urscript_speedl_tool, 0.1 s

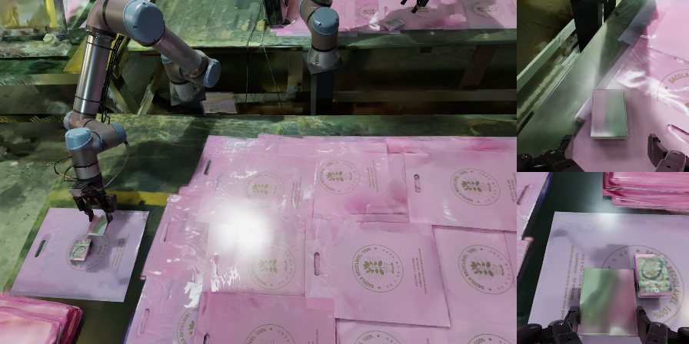R -662 1060 582, -5 87 -48, -99 -1 10, 61. L 611 1067 1655, -45 87 -18, -37 0 93, 80. Camera 1147, -9 82 57, 99 11 0

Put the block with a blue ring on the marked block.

speedl(in_tool([0.022, 0.042, 0.015, 0.00, 0.00, 0.00]), a=5) # right
rq_move(194) # right
speedl(in_tool([0.000, -0.002, 0.046, 0.00, 0.00, 0.00]), a=5) # left
rq_move(23) # left
